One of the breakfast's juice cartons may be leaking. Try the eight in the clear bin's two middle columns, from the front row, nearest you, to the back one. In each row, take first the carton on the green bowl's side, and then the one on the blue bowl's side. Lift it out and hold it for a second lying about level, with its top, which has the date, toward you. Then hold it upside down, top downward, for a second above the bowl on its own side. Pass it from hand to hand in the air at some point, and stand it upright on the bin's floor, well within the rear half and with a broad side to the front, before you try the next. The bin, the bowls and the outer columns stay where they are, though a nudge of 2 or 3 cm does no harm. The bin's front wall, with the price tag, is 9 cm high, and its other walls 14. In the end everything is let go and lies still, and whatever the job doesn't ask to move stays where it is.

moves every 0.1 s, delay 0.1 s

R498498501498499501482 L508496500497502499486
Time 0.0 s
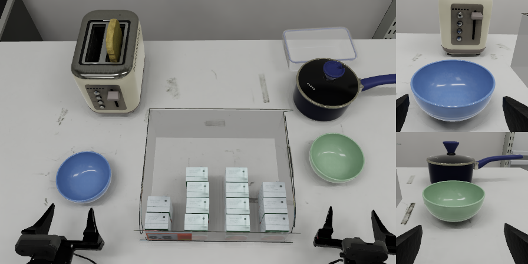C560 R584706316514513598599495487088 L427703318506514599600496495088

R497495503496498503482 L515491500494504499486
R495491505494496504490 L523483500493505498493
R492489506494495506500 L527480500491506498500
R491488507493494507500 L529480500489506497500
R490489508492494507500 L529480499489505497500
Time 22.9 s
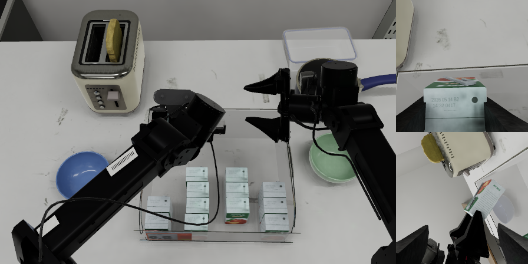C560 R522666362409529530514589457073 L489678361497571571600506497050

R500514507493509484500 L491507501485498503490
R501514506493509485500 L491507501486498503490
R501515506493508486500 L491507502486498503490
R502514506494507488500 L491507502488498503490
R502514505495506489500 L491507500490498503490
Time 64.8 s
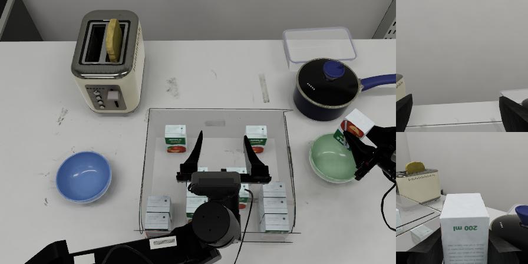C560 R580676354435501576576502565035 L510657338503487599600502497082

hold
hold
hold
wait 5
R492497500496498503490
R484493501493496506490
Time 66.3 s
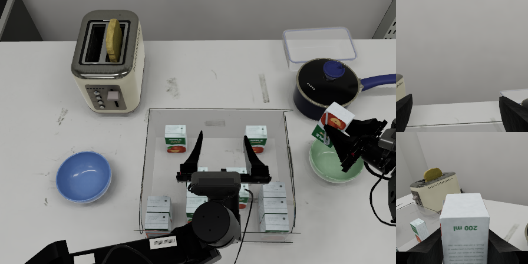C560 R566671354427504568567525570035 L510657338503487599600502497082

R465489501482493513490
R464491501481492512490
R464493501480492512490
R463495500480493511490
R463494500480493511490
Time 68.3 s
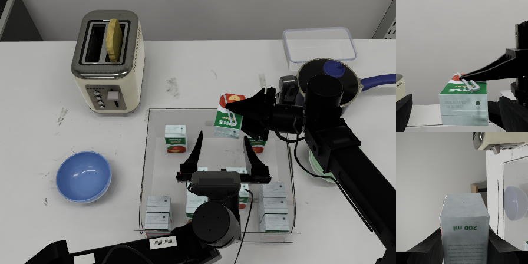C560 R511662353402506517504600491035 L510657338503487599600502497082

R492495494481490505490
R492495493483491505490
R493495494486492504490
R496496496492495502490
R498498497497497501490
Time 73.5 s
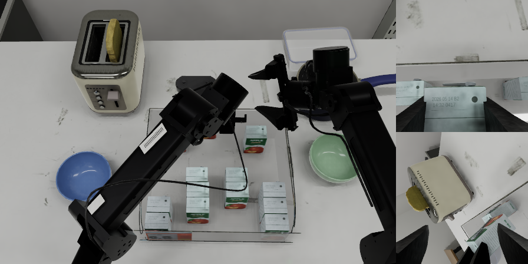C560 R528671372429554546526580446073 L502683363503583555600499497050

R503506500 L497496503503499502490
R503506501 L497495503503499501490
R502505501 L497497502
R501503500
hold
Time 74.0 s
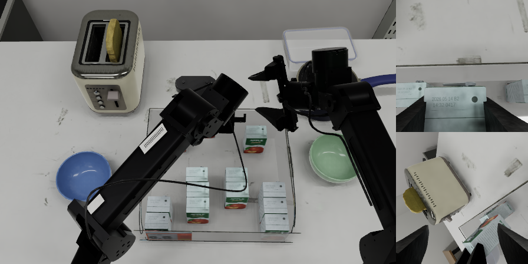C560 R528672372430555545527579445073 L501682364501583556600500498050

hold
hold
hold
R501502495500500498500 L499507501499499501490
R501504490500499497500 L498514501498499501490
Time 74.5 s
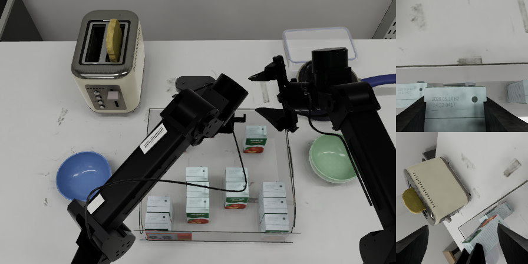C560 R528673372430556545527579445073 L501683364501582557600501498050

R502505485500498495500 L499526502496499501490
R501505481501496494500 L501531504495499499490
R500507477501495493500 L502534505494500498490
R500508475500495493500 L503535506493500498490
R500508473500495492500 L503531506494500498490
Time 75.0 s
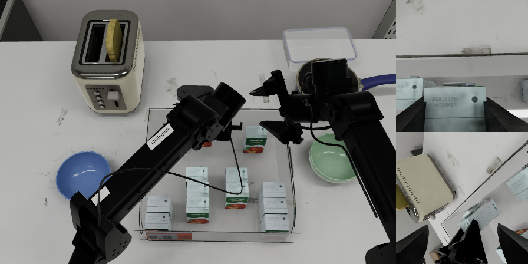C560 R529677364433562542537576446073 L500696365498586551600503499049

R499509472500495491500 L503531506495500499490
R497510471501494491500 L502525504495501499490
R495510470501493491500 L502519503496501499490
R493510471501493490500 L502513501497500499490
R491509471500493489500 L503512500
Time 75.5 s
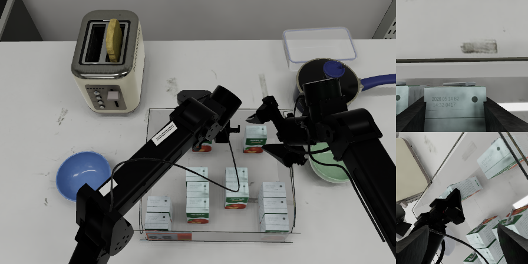C560 R528682350439571535552569450073 L500705367499589546600502499049

R489510471500493489500 L502509499497500500514
R488510471500493489500 L502507499497500500510
R487510473501493489500 L501501498497500499505
R486510474501492489500 L500500496497501500500
R484510476500492489500 L499492494496501501500
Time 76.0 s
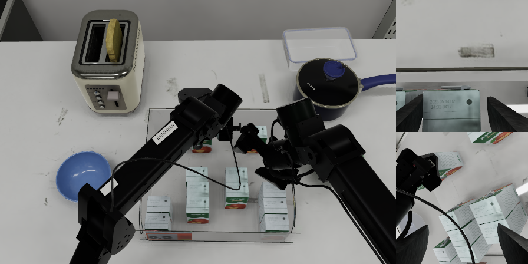C560 R522687336449581528569559458073 L501704369500588548600501499059

R482510477500492488500 L500483494496501501500
R480510480500493487500 L494481490494501499511
R479509483501493487500 L487487485492502497511
R480508485501493488500 L483489482491503494506
R481508486501494488500 L482484483493504491500
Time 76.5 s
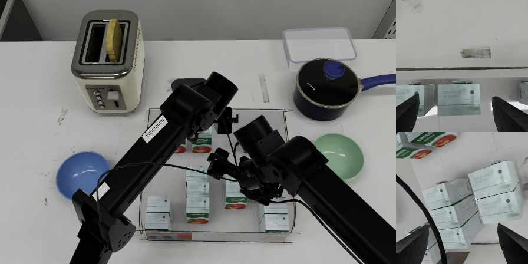C560 R511692326462590522585544470073 L497693366503589546600497498069

R482507489502494488500 L483485483493504489500
R484507490502494487500 L483487483492505488500
R488505492502495487500 L483490482492505487500
R490504493502495487500 L483491482492505486500
R493503495502495488500 L487493483492505485500
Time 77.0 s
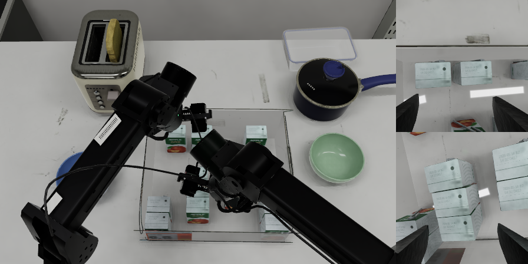C560 R502695321477595521595527482073 L487683360521590539598479496069

R495503496502495488500 L490495485492506485500
R497503497502495488500 L493497486493506484500
R497502497502495488500 L494498487494506484500
R498502497502495489500 L497497489494506484500
R498502496502496490500 L499498491495506484500
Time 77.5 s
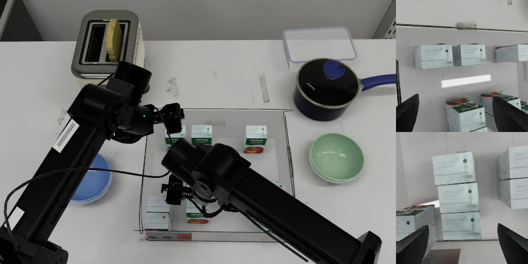C560 R499697320492597523599510492073 L480680354542585531590457493069

R498501497502497491500 L500499491495506484500
R497501497501498493500 L500499492495506484500
R500500498501499495500 L501498492496506485500
L501498492496505486500
R502499500 L501498492497505487500
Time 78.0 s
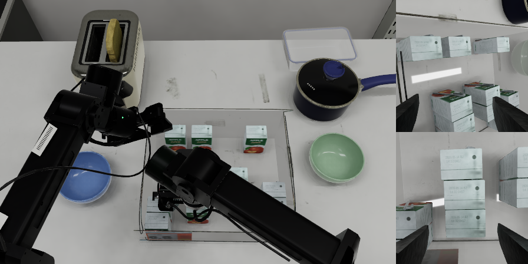C560 R496697319500597524600501497073 L477679352561575525579439491069

L500498492497504489500
L501499494498504493500
L503499495498503495500
L504500496498502497500
L504500496498502497500
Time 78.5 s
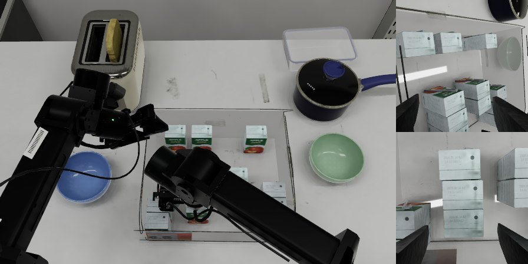C560 R497697319501597525600499497073 L476678351569569523572432490069

L503500496498502497500
L503501496497502497500
L502501497498501498500
L501501498
L501501499
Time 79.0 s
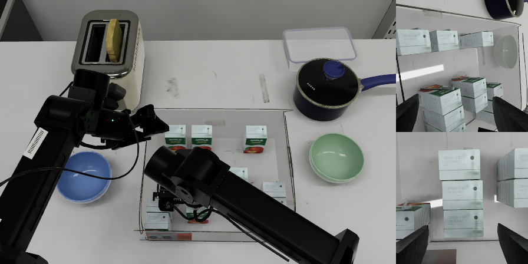C560 R497697319502597525600499497073 L477678350571568521570430490069

hold
hold
R500509500
R499518500500499500500
R498522501
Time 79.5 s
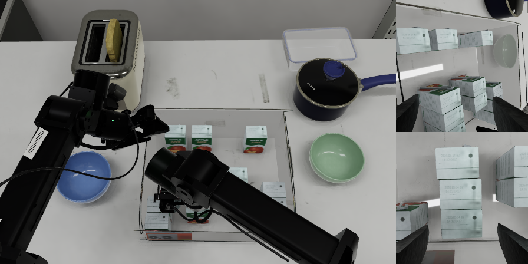C560 R497700318503597524600498497073 L477678350571567521570429490069

R497520501
R497515501501500502490
R498512501501500502490
R498505501501500502470
R498500501501500502474
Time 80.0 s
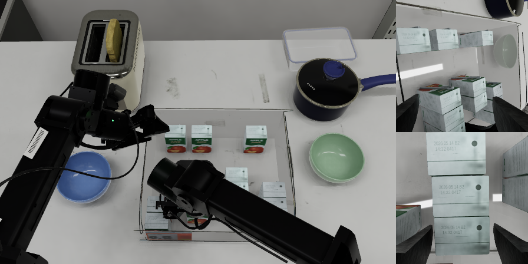C560 R497709318503597524600498497058 L477678350571567520570429490069

R499498501500500501487
R500499500500500501489
R500499500500500501489
R500499500500500501489
R499491498502499501490 L501499500500500498500
R499484497504499501490 L502498500500500496500
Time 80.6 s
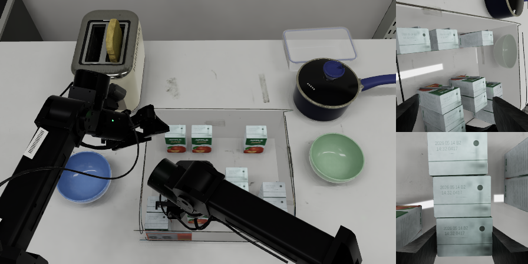C560 R497709318502597525600499497050 L477678350571567520570429490069

R501475491508499501490 L503497501500499493500
R504471487511499502490 L503494501500499491500
R506468486514498503490 L503491501500499490500
R507468488516498504490 L504490501500499489500
R505465497520498505490 L504489501500499488500
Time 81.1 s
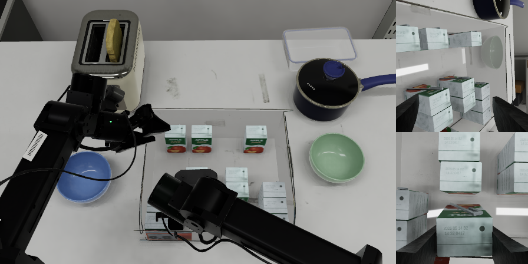C560 R498698312498593537600501502050 L479677350578559520561421493069

R504464505523499505490 L504489502500500488500
R503464518524499505490 L504489502500500488500
R503464527525499505490 L504488501500500487500
R501465533525500505490 L504487501499500487500
R500466535526500504490 L504486501499501488500
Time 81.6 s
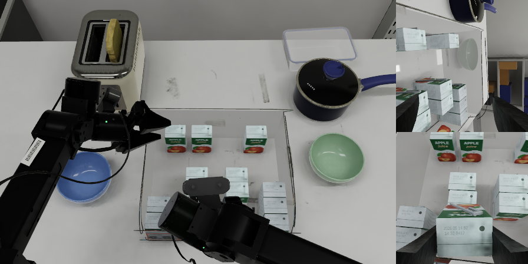C560 R500683315489576564599507508050 L481674350588543519545411495069

R498468536526500503490 L504487501499502488500
R498467536526501503490 L503487501499502488500
R497466535526502504490 L503487501499502489500
R497467533526502504490 L503486500500502489500
R497469529526503503490 L503486500500503490500
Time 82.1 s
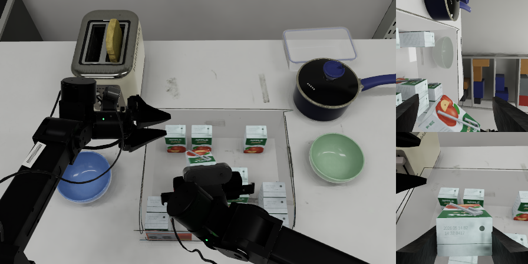C560 R499673329486548586599506512049 L483669351595527515528404498069

R497471525526503502490 L502486501499504490500
R498473520524504502490 L502488501499504491500
R500474517523505503490 L503491501498504491500
R500476514522506503490 L504490501498505492500
R500479512520506502490 L504490501499505493500
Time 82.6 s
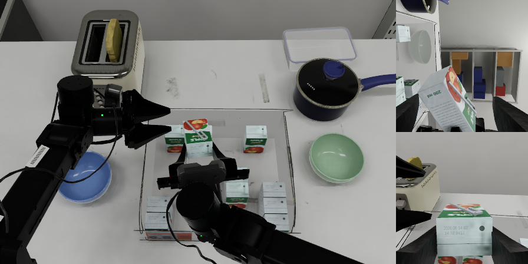C560 R497666339489516598599501510049 L484664351599513509513401500069

R500480509519505502490 L504492500499505494500
R501481507518505502490 L505492500499505494500
R501482506518505502490 L505493501499505495500
R501483505517505502490 L506493500499505495500
R501483505516504502490 L505494500499505496500
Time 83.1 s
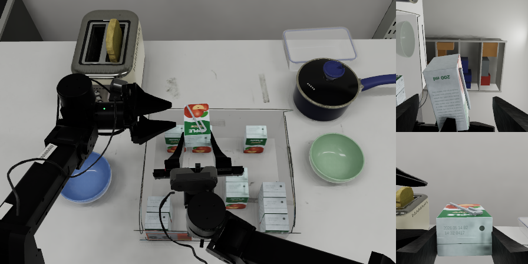C560 R497663343498490599600497501050 L486661352600504501504400503069

R501484504515503502490 L504494500500504497500
R501487502510501502490 L502496500
R500489500506499502490 L501497500
R498491499504497501490
R498493499503497501490
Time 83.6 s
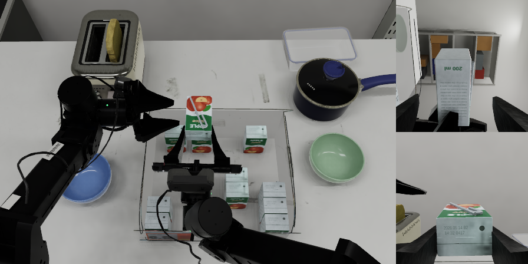C560 R498660345504477597600498495050 L487660352600501497501400504069

R497494499503497501490
R497493499503497501490
R498494500502498501490
R498497500
R499498500
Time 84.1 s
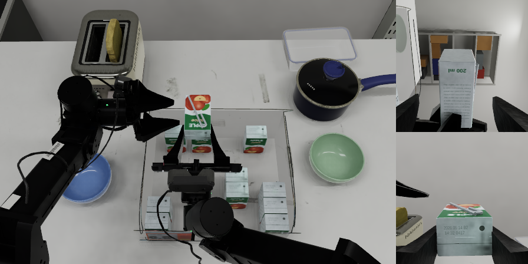C560 R497659345502475597600498497050 L487660352600500497500400503069

R500498500
hold
hold
L510498498
L521496497
L528497498
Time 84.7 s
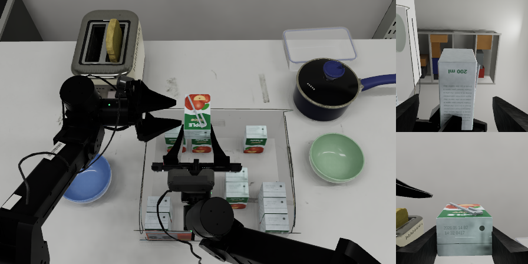C560 R497659345502475597600499498050 L490659351600500496500400503069

L528499500
L522501502499499500489
L515502502499499500489
L507501502500499500461
L502501502500499500466
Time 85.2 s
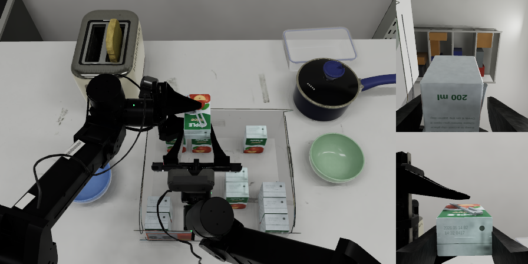C560 R497659345502475597600499498050 L501659350600500495500400503052

L500501502500499500480
L500501502500499500490
L500501502500499500490
L500501502500499500490
R500500500500500500533
R500500499500500500533
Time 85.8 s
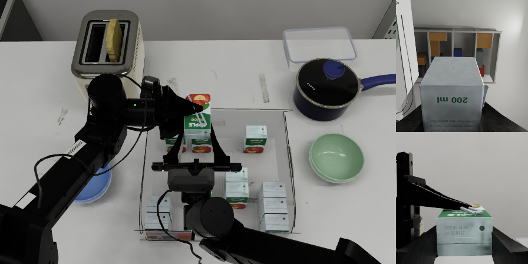C560 R497658345502474597600499498055 L501659350600500495500400503035

R500503499499500499522
R499508499498501498500 L499496498
R499507496496501498500 L496496504506500499490
R500504493495501499500 L492495510511500499490
R500502492494501499500 L487496516515497500490
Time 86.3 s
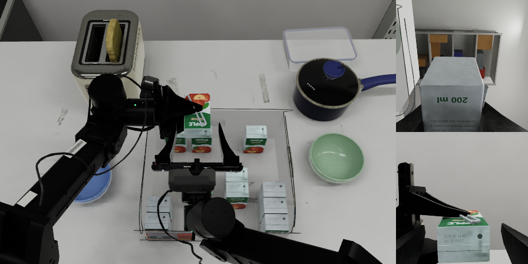C560 R497657343502475597600500498081 L501659352600500496500400501035

R501503493494501499500 L484498518516495500490
R501503494495501499500 L477501514515494501490
R501502495495501500500 L471504511516493501490
R501502495496501500500 L466507503516493502490
R501502494496501500500 L465506497517493502490
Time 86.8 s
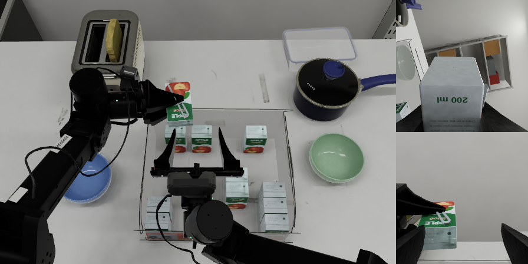C560 R497656340501481598600499498081 L490661359600502506503402478035

R500502494496501500500 L465505493518494503490
R500501494495501500500 L465506491518494503490
R501502497497501500500 L466508489518494504490
R502503499 L467508489518493504490
R501503499 L467507488518493505490
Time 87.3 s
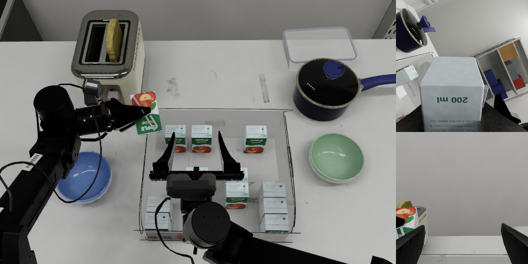C560 R497656338501486599600499499081 L473665356598504520512411456035

R501503499 L466507488518493505490
R502503500 L467508487518492505490
R501503500 L467509487518492506490
R501503500 L468507487518492507490
R500502500 L467507487518492507490
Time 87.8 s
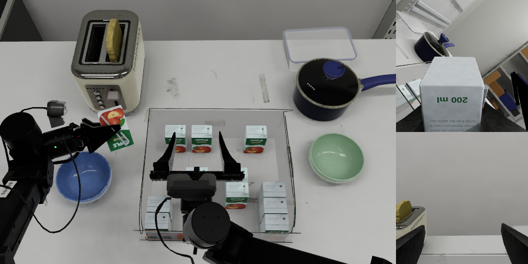C560 R497656338502486599600499498081 L456670351593505536528427438035

L470508487518492508490
L471506488518492508490
L476505489517492509490
L480504491516492509490
L484503493516492509490
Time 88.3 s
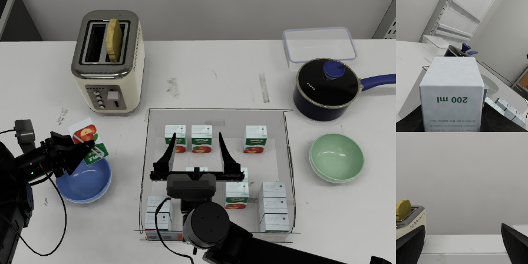C560 R497656338502486599600499498081 L442674346586505551546450427035

L485503495515492509490
L488501496515492510490
L490501497514492510490
L491501497514492509490
L492501498513492508490
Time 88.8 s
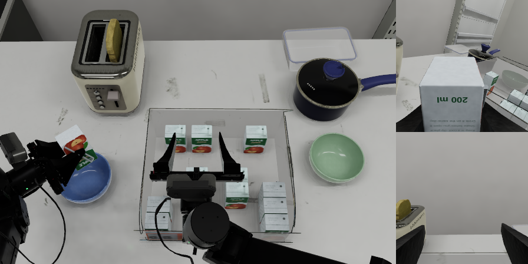C560 R497656338502486599600499498081 L436676343578504562561474425035

L493499498512493508490
L493499498511493508490
L492500498509494507490
L492500498507495505490
L495499499504497503490
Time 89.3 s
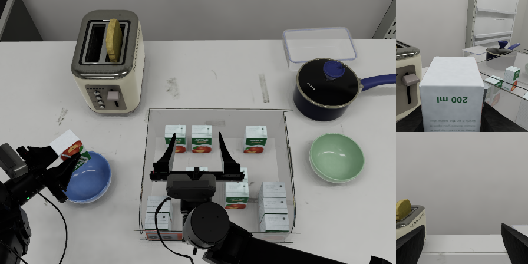C560 R497656338502486599600499498081 L432677342571502571571494430035

L498498499
hold
hold
hold
hold
hold
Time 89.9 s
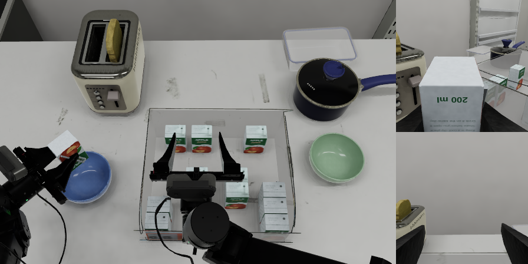C560 R497656338502486599600499498081 L431677342570502572572498431035

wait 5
L509498501496503497490
L517496503493506494490
L527492505489509491490
L532491506486510490490
L534491506484510489490
